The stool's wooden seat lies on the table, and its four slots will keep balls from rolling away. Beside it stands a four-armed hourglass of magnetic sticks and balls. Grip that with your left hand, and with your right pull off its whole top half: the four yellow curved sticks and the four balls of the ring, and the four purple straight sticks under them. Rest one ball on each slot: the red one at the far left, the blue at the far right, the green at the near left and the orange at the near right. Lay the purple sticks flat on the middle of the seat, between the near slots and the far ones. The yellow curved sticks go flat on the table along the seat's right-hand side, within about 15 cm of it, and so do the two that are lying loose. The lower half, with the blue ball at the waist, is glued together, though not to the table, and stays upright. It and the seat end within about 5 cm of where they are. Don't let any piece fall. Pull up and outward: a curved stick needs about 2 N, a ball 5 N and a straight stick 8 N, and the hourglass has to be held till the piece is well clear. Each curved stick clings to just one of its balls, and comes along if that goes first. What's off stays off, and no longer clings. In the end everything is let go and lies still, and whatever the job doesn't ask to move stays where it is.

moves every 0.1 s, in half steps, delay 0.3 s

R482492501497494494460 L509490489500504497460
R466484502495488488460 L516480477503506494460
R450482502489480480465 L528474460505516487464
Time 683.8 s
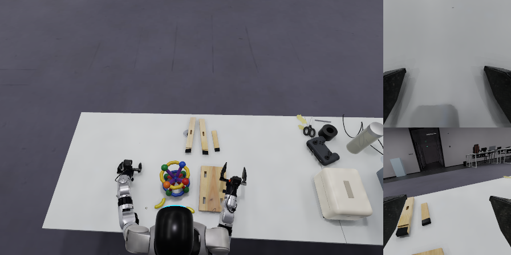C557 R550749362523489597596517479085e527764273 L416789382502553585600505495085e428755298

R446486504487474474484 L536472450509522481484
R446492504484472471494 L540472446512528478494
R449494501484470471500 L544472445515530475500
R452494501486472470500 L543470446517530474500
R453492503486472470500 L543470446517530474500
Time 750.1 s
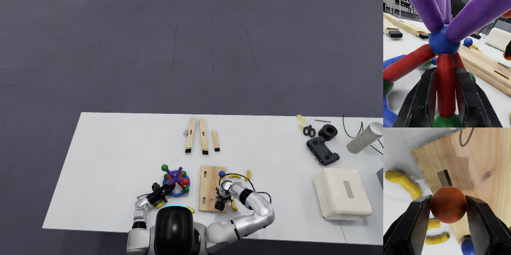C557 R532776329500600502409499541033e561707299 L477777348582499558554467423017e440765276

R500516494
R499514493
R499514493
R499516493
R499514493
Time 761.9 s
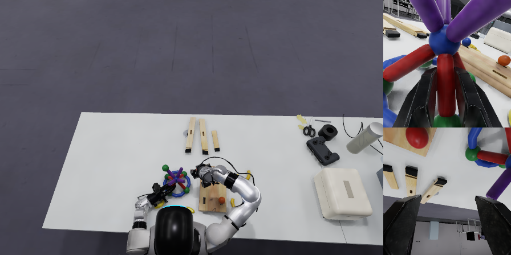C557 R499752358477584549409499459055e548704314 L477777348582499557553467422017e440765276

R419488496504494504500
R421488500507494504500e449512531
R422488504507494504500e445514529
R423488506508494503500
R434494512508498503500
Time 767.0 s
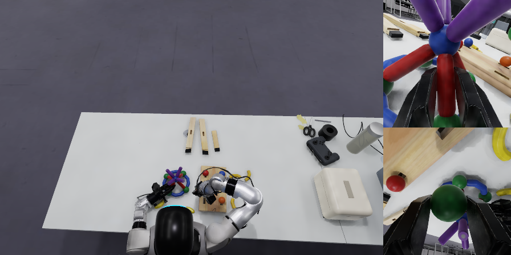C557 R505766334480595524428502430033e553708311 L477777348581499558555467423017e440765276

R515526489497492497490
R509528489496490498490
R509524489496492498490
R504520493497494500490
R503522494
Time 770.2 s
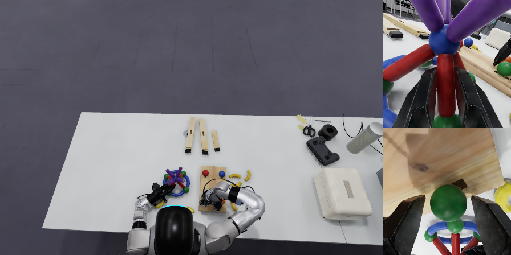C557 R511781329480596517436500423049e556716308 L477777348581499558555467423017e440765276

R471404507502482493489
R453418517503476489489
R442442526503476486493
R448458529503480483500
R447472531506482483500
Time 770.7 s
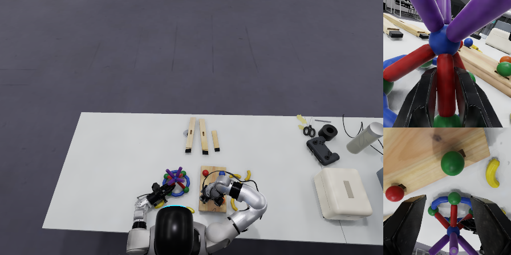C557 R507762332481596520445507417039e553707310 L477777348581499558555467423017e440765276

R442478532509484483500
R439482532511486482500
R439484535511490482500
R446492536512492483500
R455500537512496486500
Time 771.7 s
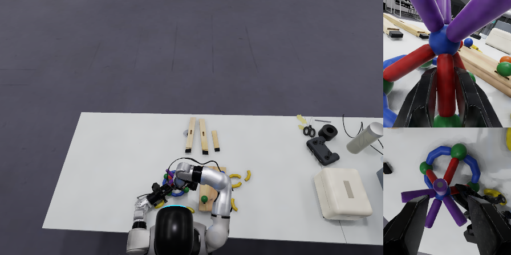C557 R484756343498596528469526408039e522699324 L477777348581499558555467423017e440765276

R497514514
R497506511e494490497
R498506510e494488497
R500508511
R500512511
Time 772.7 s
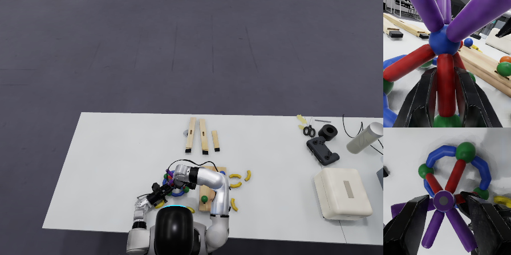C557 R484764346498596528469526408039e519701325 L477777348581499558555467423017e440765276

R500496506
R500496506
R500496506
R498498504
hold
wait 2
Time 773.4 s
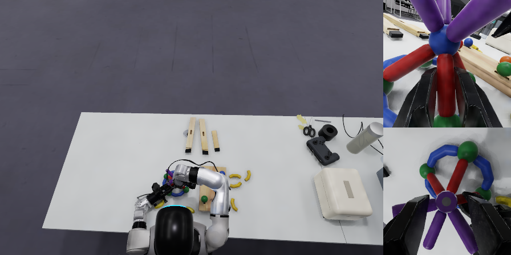C557 R484764346498596529469527409039e519701325 L477777348581499558555467423017e440765276

hold
R500500500500500500461
R500498500500500500461
R501498499500500500475
R503496497500500500484
R510488493500500500484
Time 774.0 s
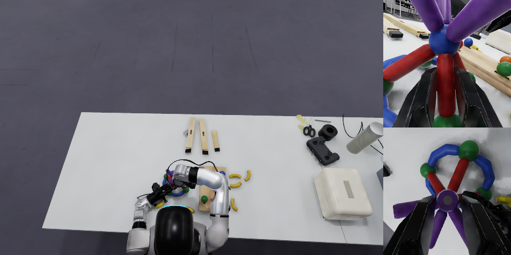C557 R483764346498596529469527409017e519701325 L477777348581499558555467423017e440765276

R517480489500500500484
R529462484
R540450479 L496502507
R550458486 L498500504
R558468503e552482479 L498500504
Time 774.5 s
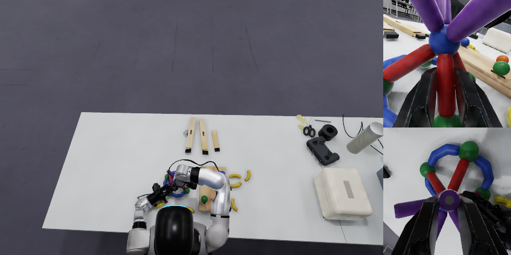C557 R487760346499595531468529410017e523699324 L477777348583499556553467422017e440764276

R561486522498504510490e564500481 L498500504
R564498531499510517490 L497500503
R552512523498516530490 L497500503
R535508517500516535490 L498500504
R528508509500516541490 L498500504
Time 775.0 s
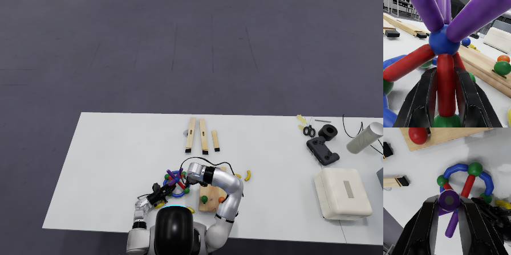C557 R500755347495596528462524411017e536696319 L477777348583499556553467422017e440764276

R524508505501516543490 L497500503
R525510504504514543490 L497500503
R525510504504514543490 L498500504
R528512504506512544490 L498500504
R531514504507510546490 L497500503
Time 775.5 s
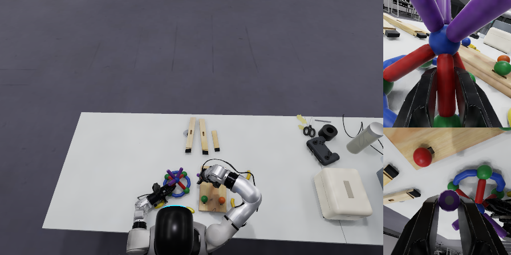C557 R510758349473592529443509418017e552702310 L477777348582499557553467422017e440765276

R540518501510506546490 L497500503
R545520499510504546490 L497500503
R554524499510498543490 L498500504
R559526499513492540490 L498500504
R557528499513482532490 L497500503
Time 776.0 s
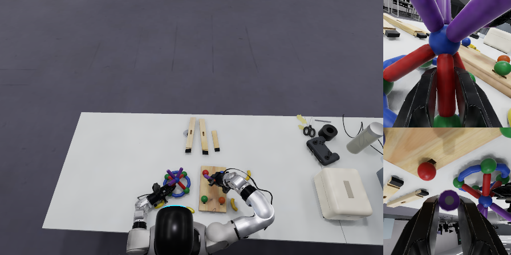C557 R519763348448578535434489425017e561708298 L477777348582499557553467422017e440765276

R555530498512478524490 L497500503
R531518498508482514490 L497500503
R526520498505478509490 L497500503
R520524495504470507490
R516524496503476503490 L497500503
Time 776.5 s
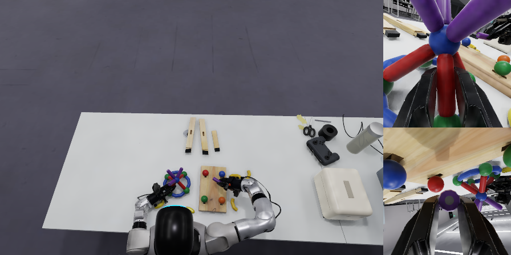C557 R530770348428561532447479418017e563715296 L477777348582499557553467422017e440765276

R519520496501480499490 L497500503
R514518495500480497490
R507516496499484499490e482514528
R513514496500494497490e489504518
R512518495
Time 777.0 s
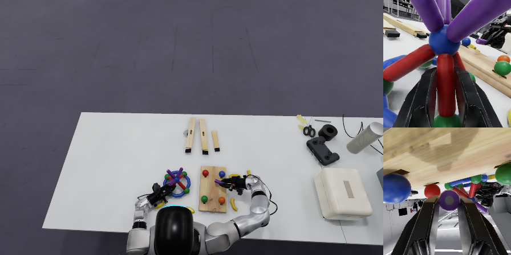C557 R531775347420558517465479409017e560722302 L477777348582499557553467422017e440765276

R507520493
R507516496
R507514496
R504512496
R504512496
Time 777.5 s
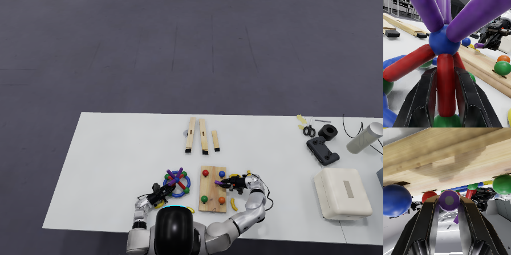C557 R532777347421559515468480407017e558725305 L477777348582499557553467422017e440765276

R504516496
R503514497
R504506499
R507500499
R504500499
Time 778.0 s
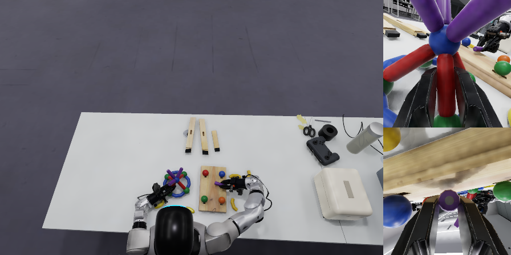C557 R532780347421559514468480407017e557727306 L477777348582499557553467422017e440765276

R504502499
R503502497
R503502497
hold
hold
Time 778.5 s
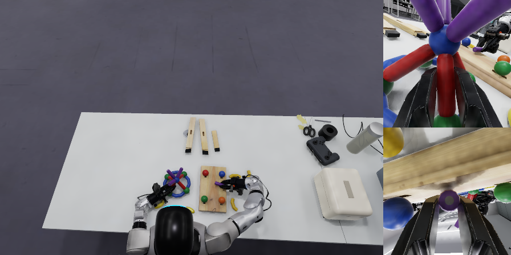C557 R532780347421559515467480408017e557727306 L477777348582499557553467422017e440765276

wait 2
R500500500500500500514
R500500500500500500514
R509482497500500500511
R519464496
R523432495497504500500
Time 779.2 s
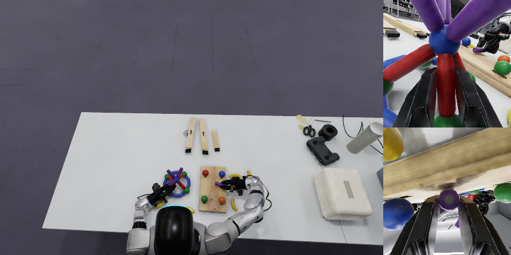C557 R532780347421559515467479408028e558726305 L477777348582499557553467422017e440765276

R519412494494506503500
R485424495486514502509
R446452495479522503509
R422476499473528503505
R418488500472532505500
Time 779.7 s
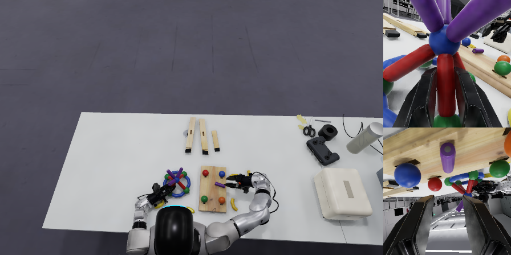C557 R537765347422559520462480410032e560717301 L477777348582499557553467422017e440765276

R416492504470534506500
R418490506472534505500
R416486507474534505500
R418484508474534505500
R415482508474534505500
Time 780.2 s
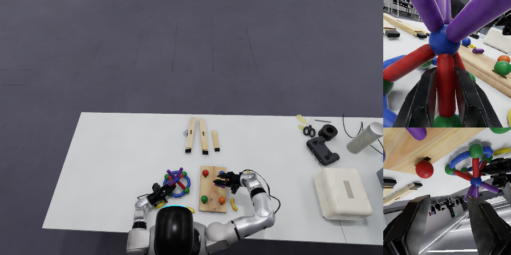C557 R521760349426561528442463427037e561708298 L477777348582499557553467422017e440765276

R415480508476532506500
R415480505476532506500
R416478507476534506500
R416480510476534506500
R416482513477534508500
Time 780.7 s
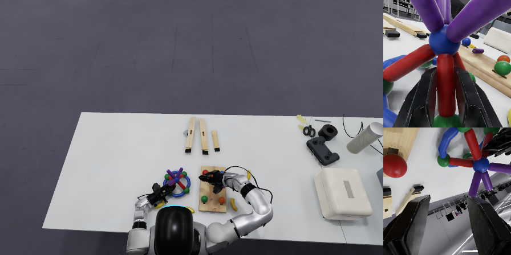C557 R505758352434566536426451454037e559707303 L477777348582499557553467422017e440765276

R427490516480532505500
R437494518483532505500
R454500518490522504500
R463504518496514504500
R471506516
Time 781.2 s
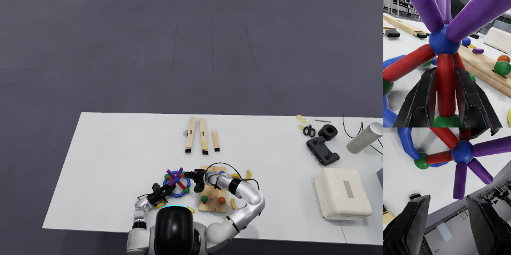C557 R489757354443572539419444484037e553708311 L477777348582499557553467422017e440765276

R475506518
R480506513
R483506511
R487500507
R487500507
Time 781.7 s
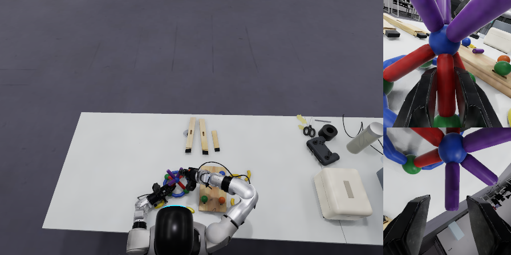C557 R484760357444572541419442491037e549710316 L477777348582499557553467422017e440765276

R484502507
R481504506
R483504508
R487500507
R490496504
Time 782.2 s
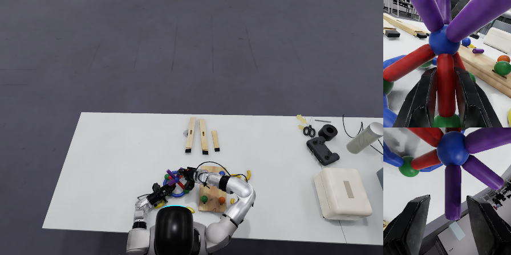C557 R482762358444573541419442492037e547712318 L477777348582499557553467422017e440765276

R491492503
R490492501
R490492501
R489492500
R492492500
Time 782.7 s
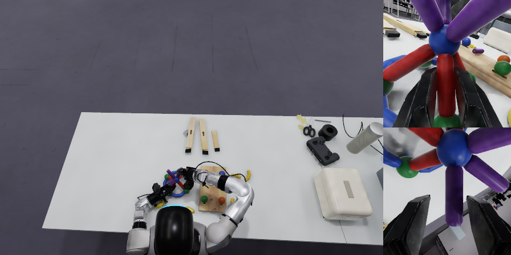C557 R482763359445573541419442492037e546712318 L477777348582499557553467422017e440765276

R493492501
R494494500
R497496500
hold
hold
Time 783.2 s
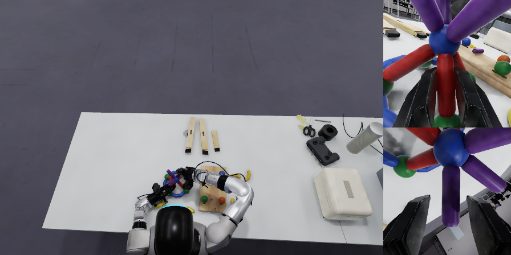C557 R481763359444572541419442490037e546712319 L477777348582499557553467422017e440765276

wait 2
R501498499500500500463
R500498497500500500463
R501496499500500500476
R504494502500500500484
R508486509500500500484
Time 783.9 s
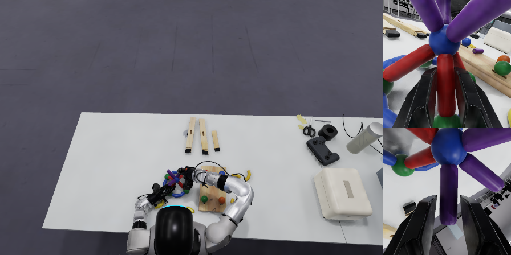C557 R481762359444572541419442490017e546712319 L477777348582499557553467422017e440765276

R512478516500500500484
R522464529497502503490 L498500504
R533450541497508503490 L497504503
R549458541487520504490 L496506501
R553484516472524505490
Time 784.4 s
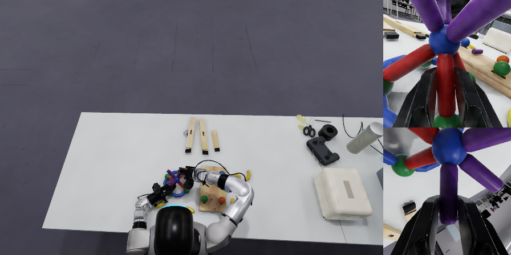C557 R481761359443573538419443488017e546711318 L478776348583498556553468421017e440765276

R551508496463528507490
R549514488463530507490
R543524482463530507490
R546530479462530506490
R545532480463532507490
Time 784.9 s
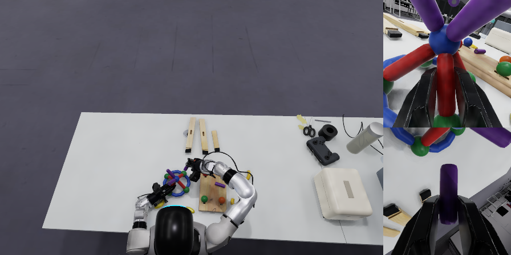C557 R492755365448577537420441512017e548708316 L477777348582499558554467423017e440765276

R545530480463532507490
R545532480462532506490
R545530480462532506490
R546530479462532506490
R546530479463534507490
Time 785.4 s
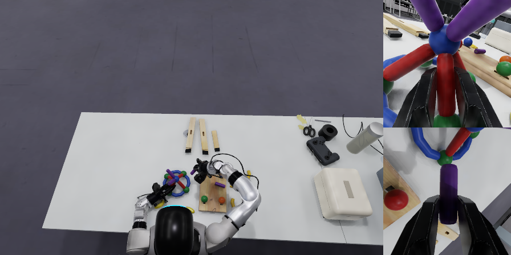C557 R502761361452583527429445543017e551708313 L477777348582499558554467423017e440765276

R545530480463534507490
R545530480462534506490
R542528483462532506490
R537528484462532506490
R532528487464534506490
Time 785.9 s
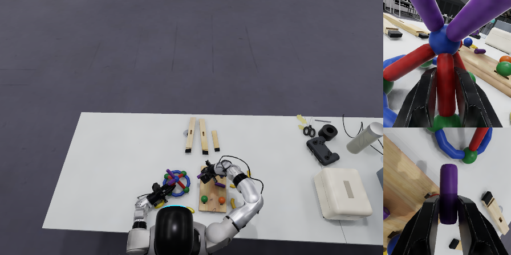C557 R511767357454587515444458571017e553710311 L477777348582499558554467423017e440765276

R523528487464534506490e500524503
R519528491462534506490
R511522498463532507490
R507518502470528506490
R510522499474528505490
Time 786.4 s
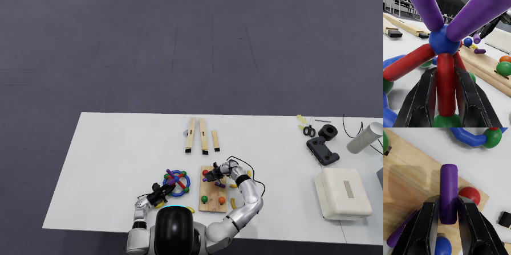C557 R517773353453588502463479591017e553714312 L477777348582499558554467423017e440765276

R506522497484518504490
R504522499491510503490
R504514499496504501490
R503514500
R501516499
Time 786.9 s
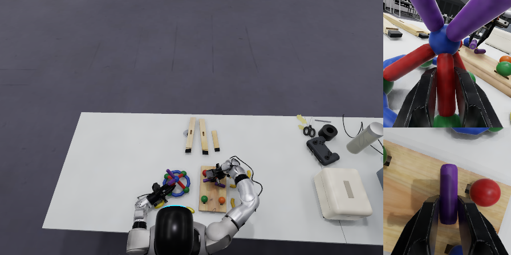C557 R518777354451587495478493597017e551718314 L477777348582499558554467423017e440765276

R502514496
R503514497
R504516499
R506516497
R506510497
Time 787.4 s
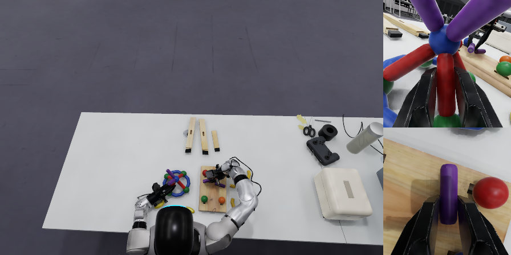C557 R518779354450586495478493597017e551719314 L477777348582499558554467423017e440765276

R506506497
R504506496
R504506496
R504506496
R504506496
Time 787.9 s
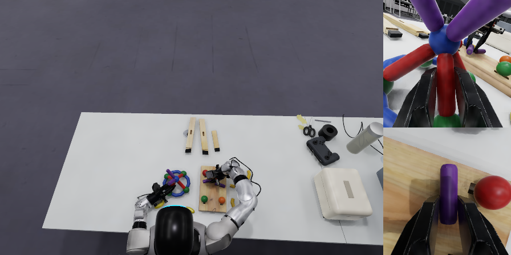C557 R518781354450586496478492597017e551720315 L477777348582499558554467423017e440765276

R503504497
hold
hold
hold
R500500500500500500514
R500500500500500500514
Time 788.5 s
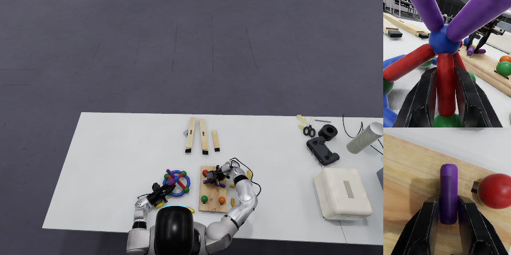C557 R518781353450586495479493597017e551720314 L477777348582499558554467423017e440765276

R506478500500500500511
R511456500
R508420500500498503500
R499398499501494507500
R466412493504488513509
R437440488505482517509
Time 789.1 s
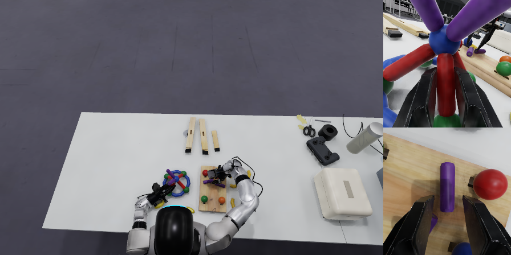C557 R521775354451587495479493598029e552717313 L477777348582499558554467423017e440765276

R445470488504484513505
R442476494505484514500
R434478493508482517500
R415474491512478522500
R411474490512478522500
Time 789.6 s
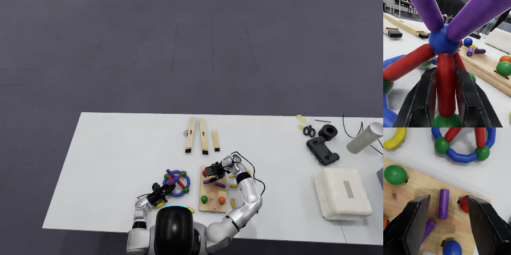C557 R513763352444582492471490595037e552712313 L477777348582499558554467423017e440765276

R410472488511478523500
R413472488511476523500
R413472488511476523500e478522520
R413474488511476523500e474524522
R421480492513478523500
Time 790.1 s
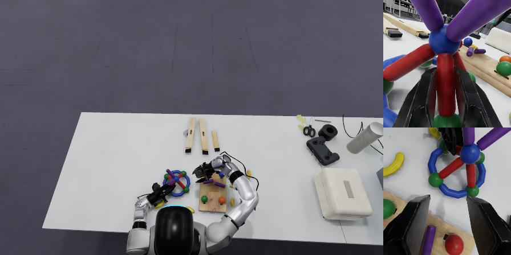C557 R495760349434574487459479589037e549714316 L477777348582499558554467423017e440765276

R429486495515480522500
R456492497511488515500
R466498496507490510500
R469504496505492509500
R473502495504494507500
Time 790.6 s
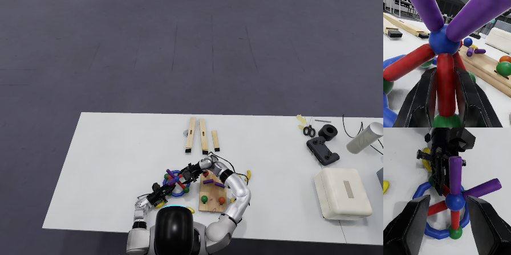C557 R480757347426564481451467581037e544719320 L477777348582499558554467423017e440765276

R477502496504498504500
R479504498
R483504497
R483506494
R486508494
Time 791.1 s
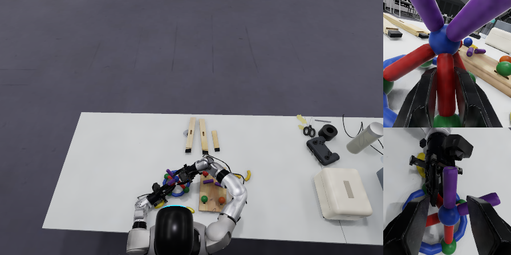C557 R475759347424562481451464579037e541721321 L477777348582499558554467423017e440765276

R487506495
R487506495
R486506494
R487504495
R489504497
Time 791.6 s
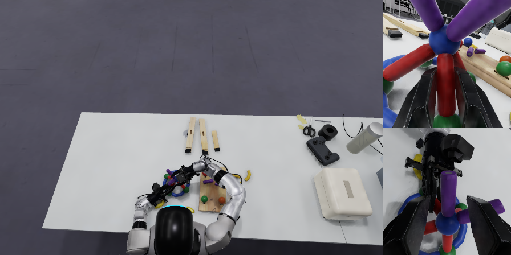C557 R473761346424562480450464579037e540722322 L477777348582499558554467423017e440765276

R486506494
R489504497
R493502498
R494498497
R497498497
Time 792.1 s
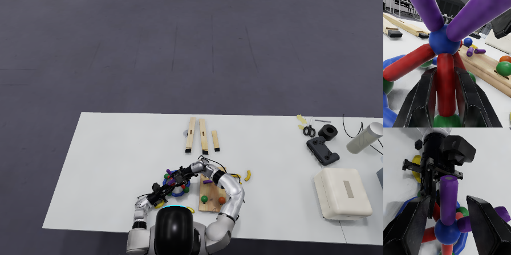C557 R471762345424562480450464579037e539722322 L477777348582499558554467423017e440765276

R497498497
hold
hold
R496498498
R497498500
hold
